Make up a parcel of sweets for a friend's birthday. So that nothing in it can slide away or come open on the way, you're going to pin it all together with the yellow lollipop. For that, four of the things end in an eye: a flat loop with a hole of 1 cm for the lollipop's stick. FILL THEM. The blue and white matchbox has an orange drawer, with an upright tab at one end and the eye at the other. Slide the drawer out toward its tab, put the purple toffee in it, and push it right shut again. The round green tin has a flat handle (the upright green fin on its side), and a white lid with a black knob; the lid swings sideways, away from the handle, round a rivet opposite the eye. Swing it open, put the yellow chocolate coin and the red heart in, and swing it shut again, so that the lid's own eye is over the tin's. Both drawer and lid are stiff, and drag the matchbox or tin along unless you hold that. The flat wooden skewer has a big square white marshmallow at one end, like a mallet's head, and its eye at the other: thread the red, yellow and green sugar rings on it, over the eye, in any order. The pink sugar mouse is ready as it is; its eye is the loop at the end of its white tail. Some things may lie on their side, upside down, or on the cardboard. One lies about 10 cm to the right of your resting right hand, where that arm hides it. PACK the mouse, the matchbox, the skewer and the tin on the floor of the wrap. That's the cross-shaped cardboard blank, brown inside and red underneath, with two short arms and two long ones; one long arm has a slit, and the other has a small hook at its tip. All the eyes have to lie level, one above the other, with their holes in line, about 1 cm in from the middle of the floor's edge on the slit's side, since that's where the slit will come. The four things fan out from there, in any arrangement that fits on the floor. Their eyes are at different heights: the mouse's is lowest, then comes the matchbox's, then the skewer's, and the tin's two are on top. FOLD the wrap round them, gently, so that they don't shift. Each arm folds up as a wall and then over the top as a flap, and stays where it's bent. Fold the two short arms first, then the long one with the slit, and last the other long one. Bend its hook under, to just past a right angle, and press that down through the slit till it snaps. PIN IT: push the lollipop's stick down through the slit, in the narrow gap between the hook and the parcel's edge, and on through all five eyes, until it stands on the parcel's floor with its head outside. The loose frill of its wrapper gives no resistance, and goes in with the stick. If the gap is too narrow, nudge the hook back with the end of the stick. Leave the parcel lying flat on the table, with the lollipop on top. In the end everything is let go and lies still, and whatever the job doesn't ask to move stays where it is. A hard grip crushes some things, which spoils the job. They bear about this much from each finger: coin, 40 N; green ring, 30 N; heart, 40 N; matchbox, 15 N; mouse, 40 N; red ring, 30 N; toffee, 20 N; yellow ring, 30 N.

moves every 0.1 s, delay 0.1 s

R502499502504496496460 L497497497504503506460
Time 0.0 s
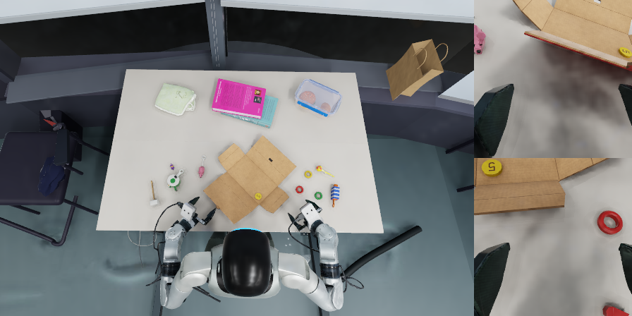C571 R564754287459562567583495556083e577723212 L473755292560533573580476445084e448733212

R504498505509491491460 L495495494508506512460
R505498506512488488460 L495494496511508517460
R505498506513486486476 L498494500512509518474
R505498506513486486488 L500494502512509519486
R505498507513486486500 L501496501512510519500
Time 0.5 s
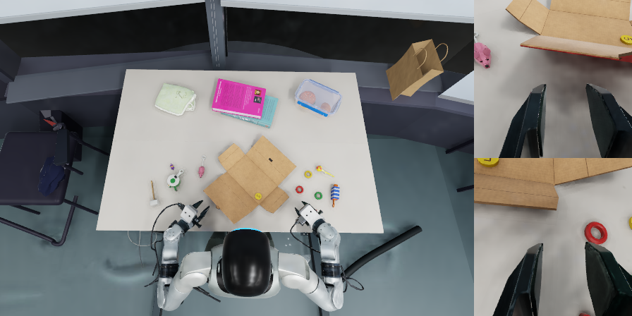C571 R566753289458559569573476564029e577723212 L472753291561535571577496436029e447732211

R504497507513486487500 L501496501512510518500
R504497507512486487500 L501496501512510518500
R505498506512486487500 L500498501511509518500
R505498506513486487500 L500498501512509519500
R505498506513486487500 L500498501512509518500
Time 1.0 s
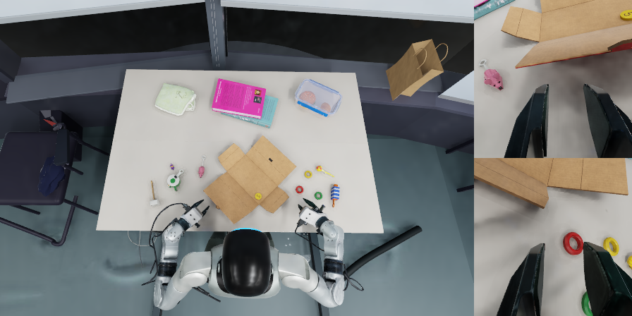C571 R568752292456555571552451570027e578723215 L473752291562538569564526428026e444730212

R505497506513486486500 L499497502512509518500
R505497506513487486500 L499497502511509518500
R505497506513487487500 L499497502512509519500
R505496507513487487500 L499496502512509519500
R505496507513486487500 L499496502512509519500
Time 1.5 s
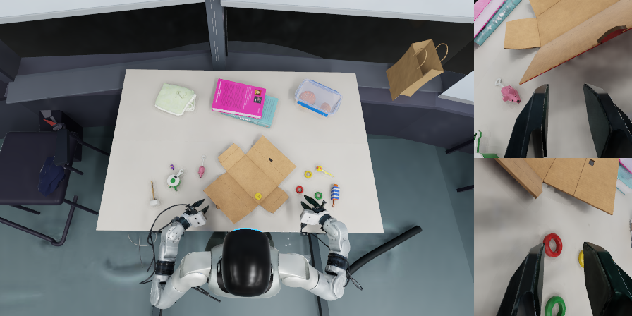C571 R570752295452551572526430567027e580724220 L473751291561542567544553427026e442729213

R505497506513487487500 L498496503512508518500
R506497505513487488500 L499495503513509518500
R506497505512487488500 L499495503513509518500
R507496506513487487500 L499495503512509519500
R507496505513487487500 L498496503512508519500
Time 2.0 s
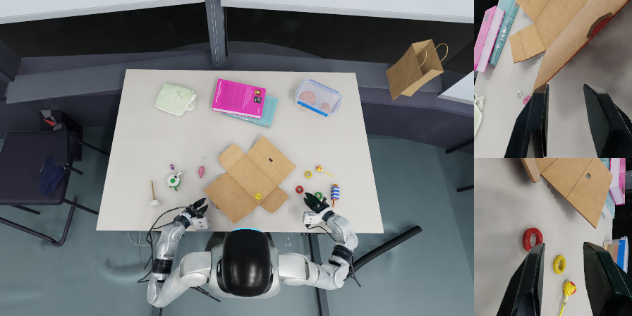C571 R572751298447547571498416555027e582725228 L473749292558546567518573434026e440727214

R507496505513487487500 L499495503513509519500
R507497504512487487500 L499495503513509518500
R507497504512487487500 L499495503513509518500
R506499501507492492500 L498496502508506512500
R506501501506492492500e507487506 L498496502508506513500
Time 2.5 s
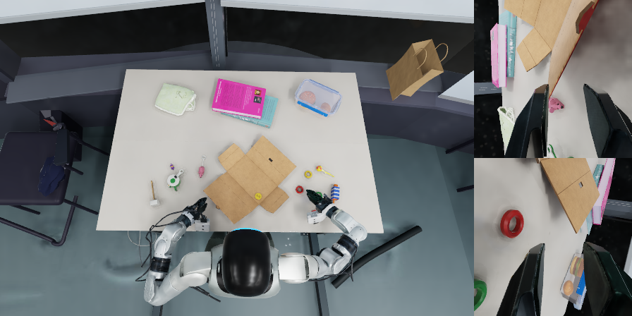C571 R574749301443545569472411535027e583724238 L473748293556548568491584447026e438726216

R505498503509490491500e511481502 L498495503510506514500
R505498506512487486500 L499495503512508517500
R503498507513486487500 L499495503512509518500
R502497506509491491500 L498496503509506513500
R502497504505495495500 L498497502505502507500
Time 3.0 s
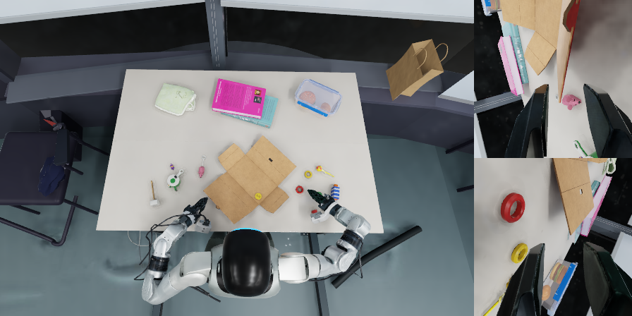C571 R576750302439545565455413518027e586719240 L473747293553550568468586461026e437725217

R500496503503499499500e503493500 L498498502
R500496503e503493500 L498499502
R500494504 L497500501
R500494504 L497499501
R501495503 L498499501
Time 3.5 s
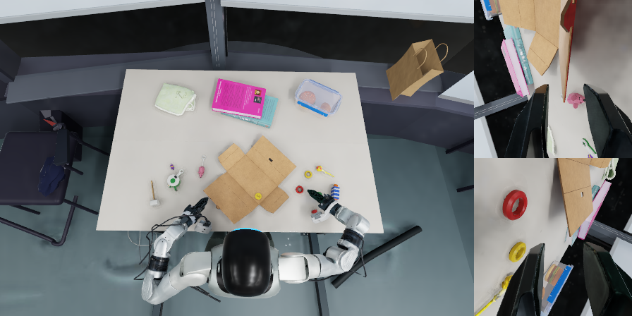C571 R576750303439545565452414515027e586717240 L473746293552550569464586464026e436725217

R501496502
R500498501
hold
hold
hold
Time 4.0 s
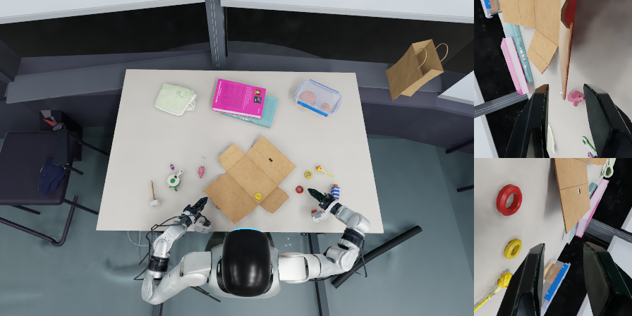C571 R576749303439544566452413514027e587716240 L473746293552550570464586464026e436725217

hold
L504504505
L508508511500501500500
L507509508
L506511507
L506510506
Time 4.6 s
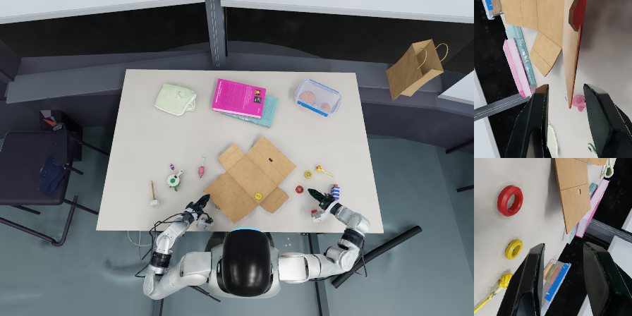C571 R576749303439544566452413514027e587716240 L475747296552549570464587466026e437727220

L507509508499501500500
L505508504
L504507504
L504506504
L505506505
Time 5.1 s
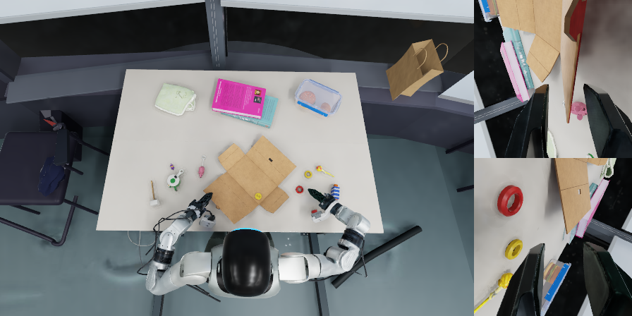C571 R576749303439544566452413514027e587716240 L477750299553550569464587466026e437730223

L505506505
L505506505499501500500
L504505504
L502504502
L501502500
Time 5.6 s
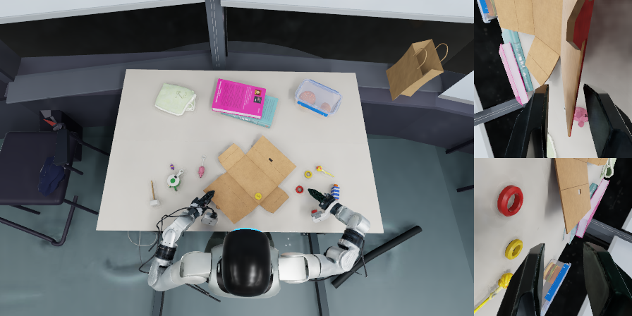C571 R576749303439544566452413514027e587716240 L479752301553550568464586465026e438731226

hold
hold
hold
L501500500500501500474
L501500500500501500474
L501500500500500500486
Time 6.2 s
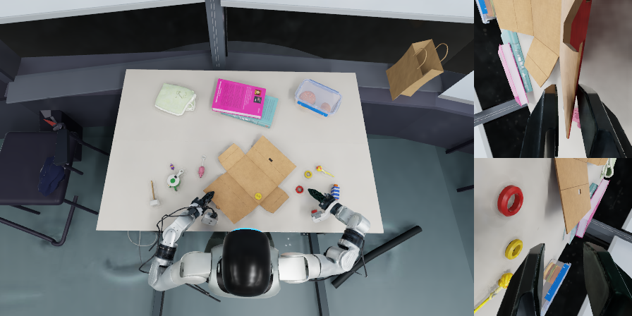C571 R576749303439544566452413514027e587716240 L479752301553550568463586465008e438732226

hold
hold
hold
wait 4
L497500504500506500498
L494500508500512500498
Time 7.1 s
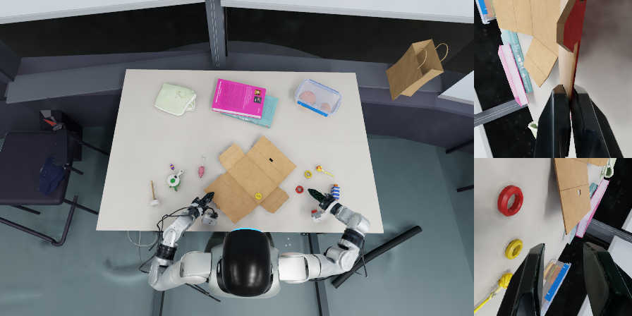C571 R576749303439544566452413514027e587716240 L479752301554550568463586466003e438731227

L493501511499516499498
L493503510498516498498
L495503509498517498498
L495503509498517499498
L496503510497517499498
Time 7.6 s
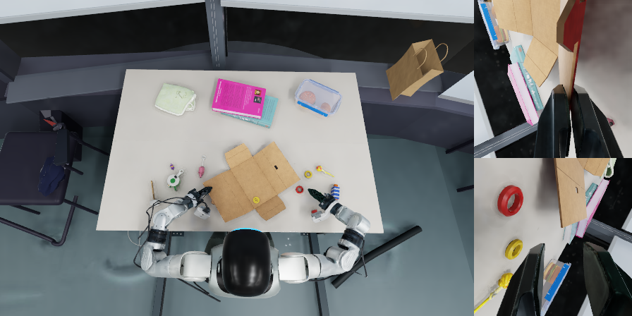C571 R576749303439544566452413514027e587716240 L478752307568549554456587477003e433726240

L496503510497516499498
L497503511498516499498
L498503510498516499498
L499503509498515500498
L499504507497512500498
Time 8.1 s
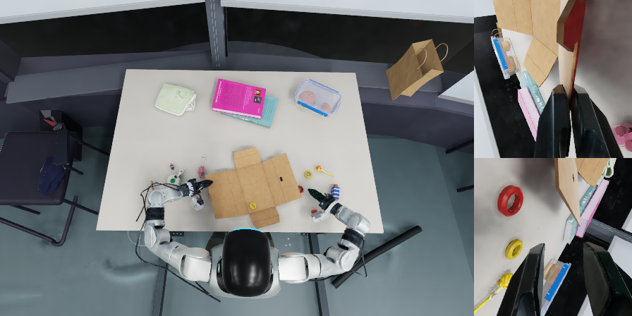C571 R576749303439544566452413514027e587716240 L478752313580549535451587490003e436721258

L498503505497510500498
L499503505497508500498
L499502506498508501498
L500502507499508501498e513479524
L499501506499507501498
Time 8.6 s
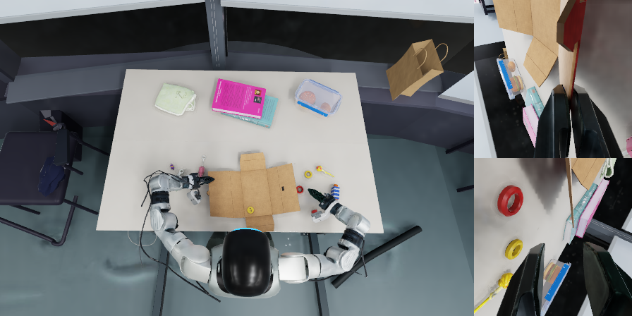C571 R576749303439544566452413514027e587716240 L480752315585549520450587496003e441716270

L497502504499503501498
L496502502
L497499503
L497498503
L497498503
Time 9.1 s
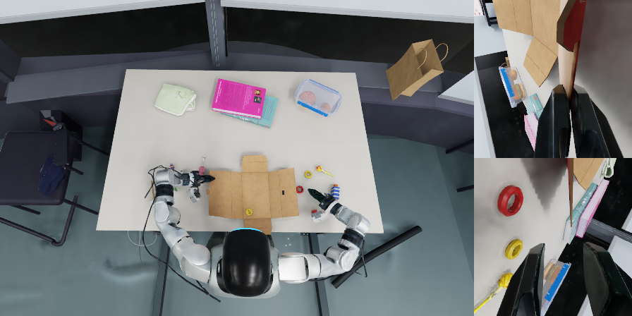C571 R576749303439544566452413514027e587716240 L480753316586549515451587498003e444712274

L497498503
L497498503
L498498503
L499499502
hold
hold
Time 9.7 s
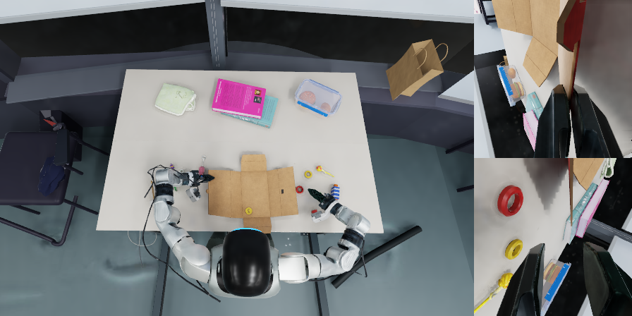C571 R576749303439544566452413514027e587716240 L480753316585550515450586498003e444711275

hold
R493502506500495500500 L500499500500500500528
R485504512500491500500 L500500500500501500528
R481509515499488499500 L493494499500501499521
R481514512497488499500 L485489497
R480516512496488500500e491492532 L478488495
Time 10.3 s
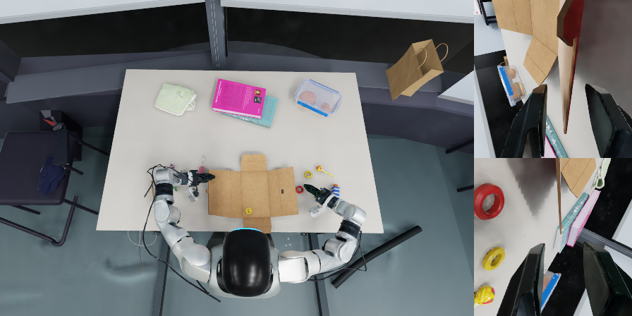C571 R571748309432543560451413506027e585715247 L478751316585550515449586499029e444710275

R480516511496487500500e488491534 L477488494
R481517510496489499500 L479493493496494496500
R481519509497492498500 L480497494493487493500
R480520508497495499500 L483498495491483489500e490498491
R482516508498498499500 L487495498492484488500e493497493
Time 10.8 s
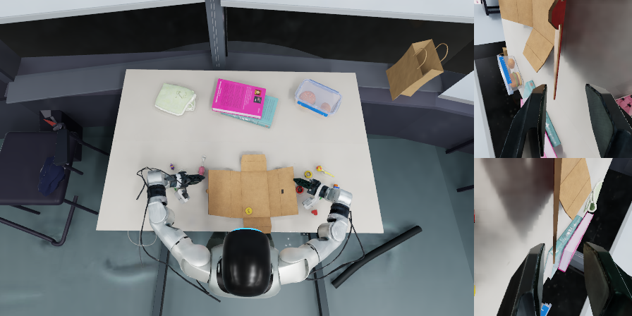C571 R562753315423544547451413500027e581713260 L468748314585548520453588491030e441707273

R487511507 L489497498494488491500
R492505505 L489499498494488492500
R495501503 L488498498494488492500
R497499502 L489498498493488492500
R496499502e500493504 L493497500496491494500
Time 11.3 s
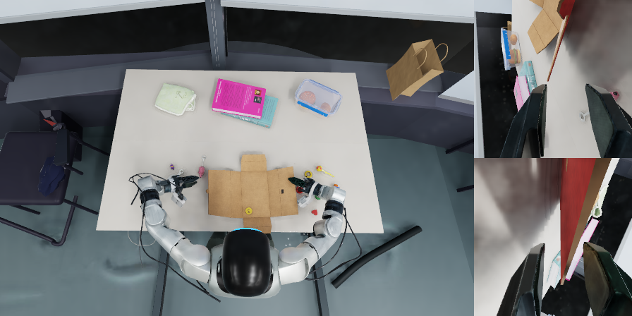C571 R559757317424545546449414501027e578714263 L463747313586541531466591475030e439707271

R497500502e500492505 L493497499497492494500
R498500501 L493498499497492494500
R500502500 L492498499496491494500
L491498499495491494500
L492497500496492495500
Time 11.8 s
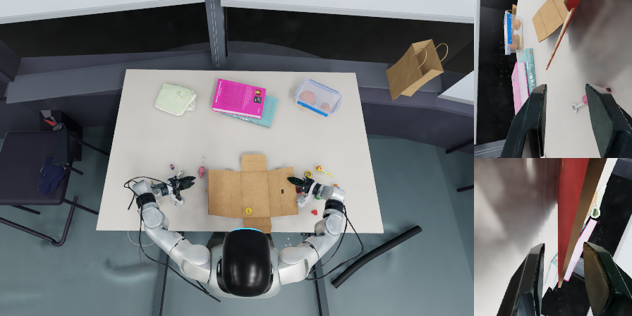C571 R558756317423545546450413501027e578713264 L460747313584537539476591466030e437708269

L495499499498495497500
L498500499499497498500
hold
hold
hold
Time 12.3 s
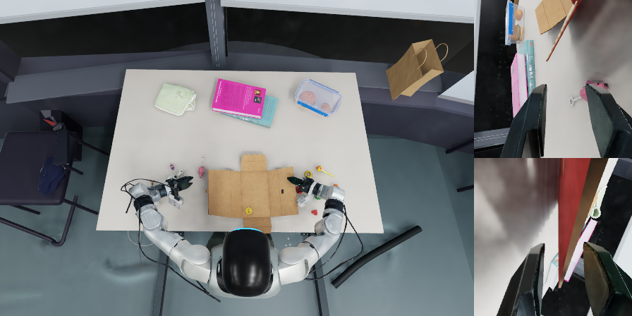C571 R558757317423545546450414501027e578712264 L459747313583536543480591463030e436709268

hold
hold
hold
hold
hold
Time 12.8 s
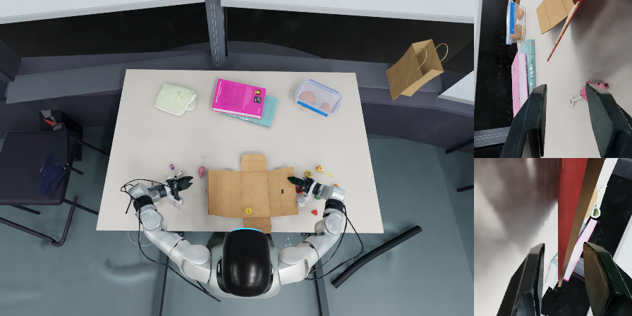C571 R558756317423545546450414501027e578712264 L459746313583535543481591462030e436709267

R500500500500499500473 L499500500497494496500
R500500500500499500473 L498500501494488492500
R500502499500500499487 L498497503493483488500
R498503498 L499493505494481487500
R498501499 L499490506494480487500e480491462
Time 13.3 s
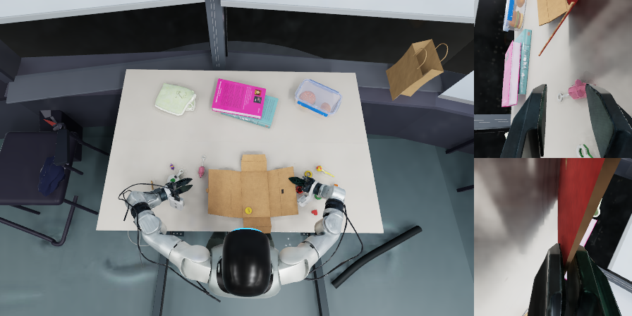C571 R558756318423545546450414500003e579712264 L457749312580534550492588452030e434711263

L501491507492479486500
R501501494499505500498 L504495508491480484500
R503501490500511500498 L500499506492480486500
R502497487501515501498 L498500504492481487500
R499493490502516501499e520494459 L497500503491481488500
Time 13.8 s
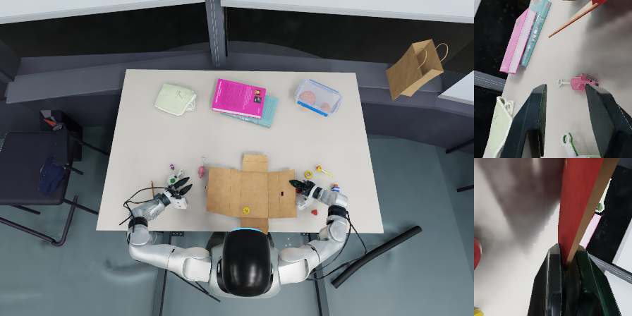C571 R559758314427545551450413505003e582713257 L456748313568529567522579444030e428706251

R498491492502516500498e516490463 L497499503491481488500
R498493492502517500498 L497501502491481488500
R496492492503518502498 L497502502491481488500
R497492491503517501498 L496502501491481488500
R498491492503517500498 L496502500491481488500
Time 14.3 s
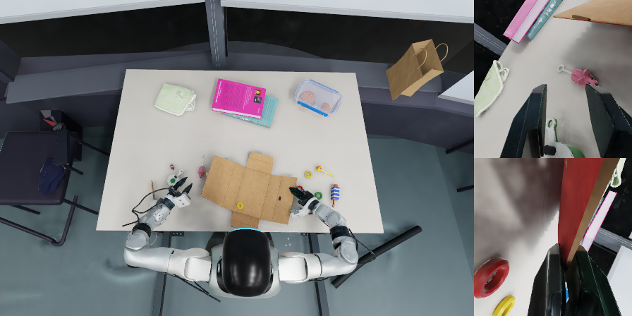C571 R559758307442546567453414518003e588711240 L455748313552529580551565444030e426702247

R497491492503518500498 L496503500491482488500
R496491492503518500498 L496503500491482488500
R496491492503518500498 L496503499491482488500
R494492491503518500498 L496504498491482488500
R493492490503517500498 L497504498491482488500
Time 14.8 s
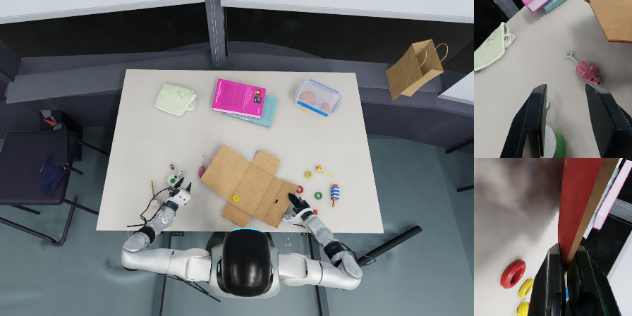C571 R558758301461547579458414530003e588711229 L453748314534532589575547454030e426698246

R491492490503516499498 L497504498490482489500
R490493489503516499498 L497504497490482489500
R487494487502516499498 L497503498491483489500
R487495486501516499498 L498502499492483488500
R487495486501516499498 L498501499492483488500
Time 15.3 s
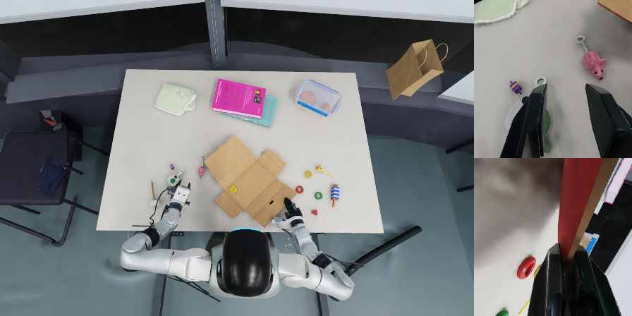C571 R554758296483546587467414539003e583718220 L450750313514541590592528473030e426696245

R486495485501517500498 L498501499492483488500
R491495489501511499498 L498501499492483489500
R495495493502505499498 L497501499492483489500
R499495497 L497502499492483489500
R498496497 L498502498492483489500
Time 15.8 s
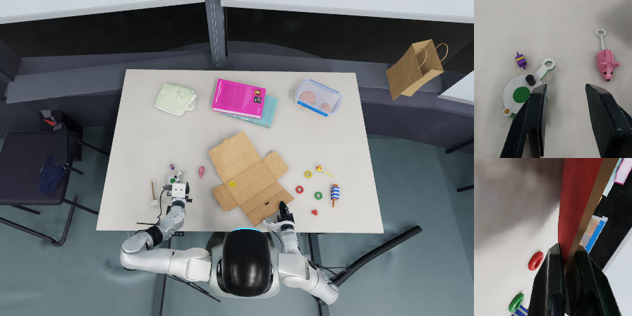C571 R550757293498546589473415544003e576727216 L447751312497552585600510497030e426696246

R498496497 L497502499493483489500
R498496497 L498502498493483489500
R498496499 L496503499493483489500
R499497500 L495503499492483489500
L492504498493486492500
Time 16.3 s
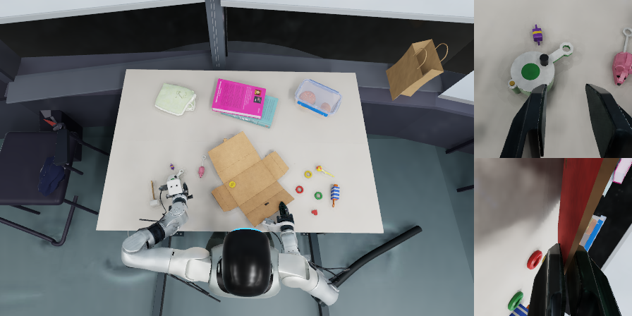C571 R550757292498545589473414543003e576727215 L444753311483564575597495526030e426697247

L490504498495490496500e499508496
L491503500497494499500
L493496506500497499500
L495487512504498500500
L494488511505503504500
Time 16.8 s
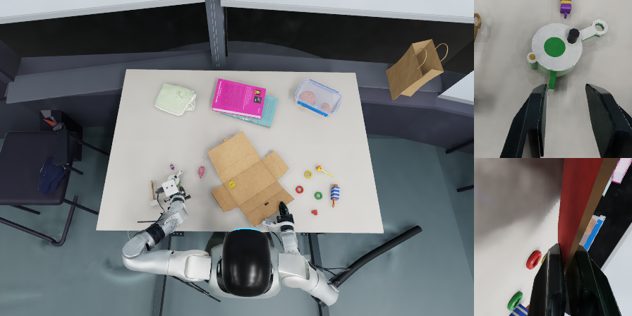C571 R550757292498545589473414543003e576727215 L440758307477574564591494540030e426701245

L494491509505508507500
L493498503504511508500
L494497503504510508500
L497497503504507506500
L500496505503504503500
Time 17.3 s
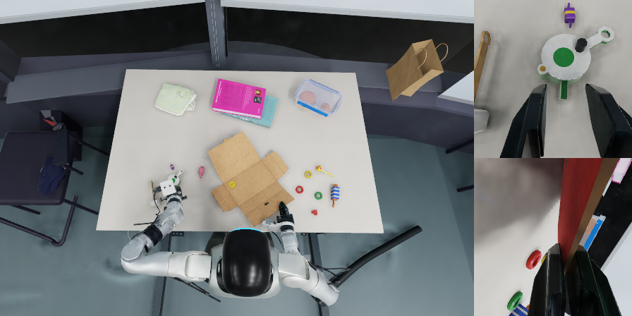C571 R550756292498545589473414543003e576727215 L437757308477570567594499533030e426700243

L500496504503502502500
L500496503502502502500
L501496503502502502500
L501497503
L501497502
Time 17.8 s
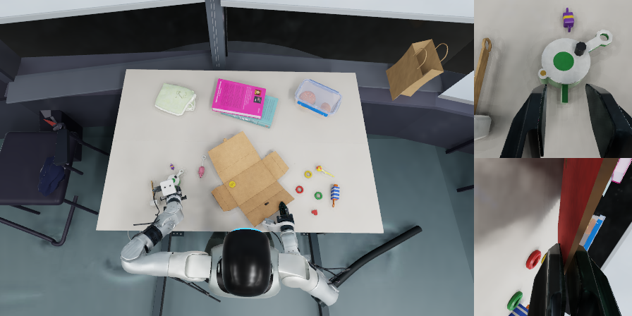C571 R550756292498545589473414543003e576727215 L437757309477569569595500531030e426700243

hold
hold
hold
hold
hold
R500500499499500500528 L499511500500501500500
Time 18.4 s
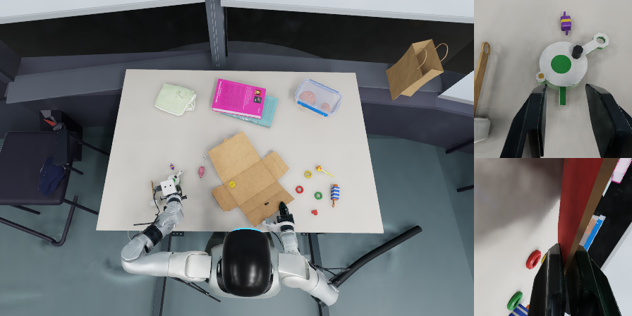C571 R550756292498545589473414543003e576727215 L437756309478568570595500530030e426701243

R500500499499500500529 L499521499500502500500
R500501499499500500520 L498530499
L498530498
L499521499
R503498493 L498510499
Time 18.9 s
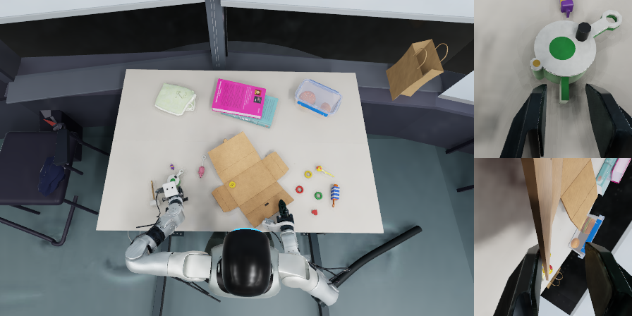C571 R550756292498545589473414543029e576727215 L437765309479568570596499529030e426708242

R505494488 L499502500
R506490487
R503491494
R502492496
R502494495 Le501504496
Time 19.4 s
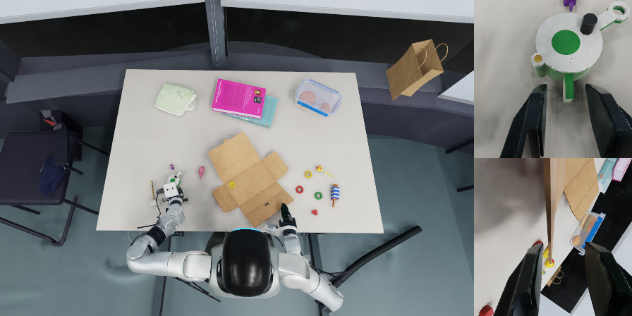C571 R551754288498546589473414544029e577722212 L437767309479568570596500529030e426709242

R503494493 Le501505496
R503494494
R502494494 L500498502
R502494494
R501495496
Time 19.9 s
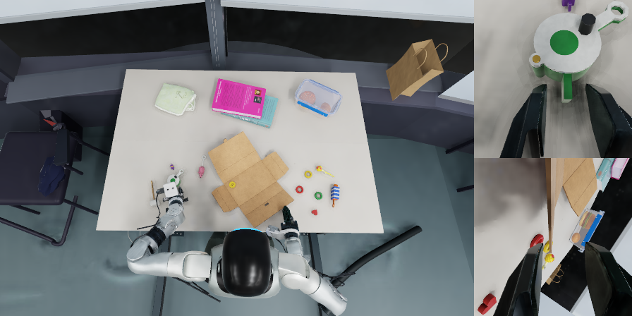C571 R553752285498546589473414544029e578719210 L437767309479568570596500528030e427710242

R501496499
R500498500
hold
hold
hold
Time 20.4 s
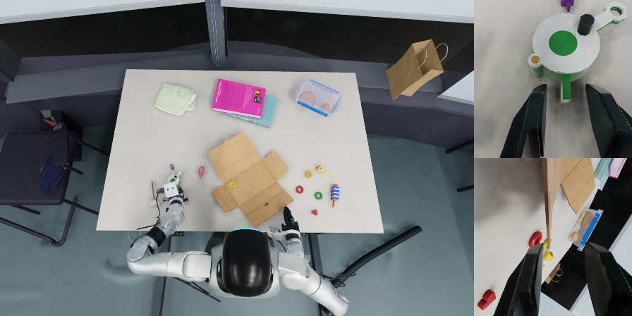C571 R553751285498545589473414543029e579718209 L437767309479568570596500528030e427710242

L500500499500500500470
L500500499500500500470
L500500500500500500483
L500499501500500500495
L500499501500500500495
